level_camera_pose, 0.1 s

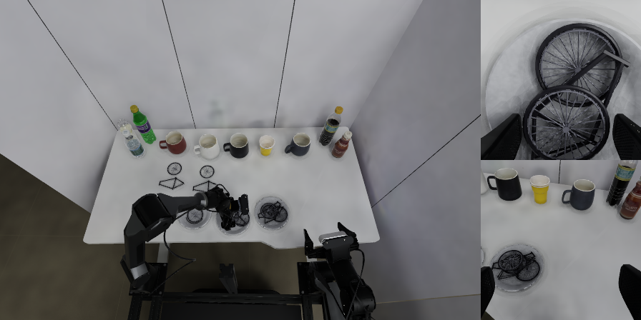R 244 803 222, -11 47 88, 98 -8 17, 100. L -51 1050 349, 15 99 5, 7 4 -100, 72. Camera 1077, -1 86 51, 100 1 0
R561701306489547588598492517100 L487762337515599505507504400072

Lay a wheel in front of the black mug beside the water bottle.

L487762337515599505508504400061
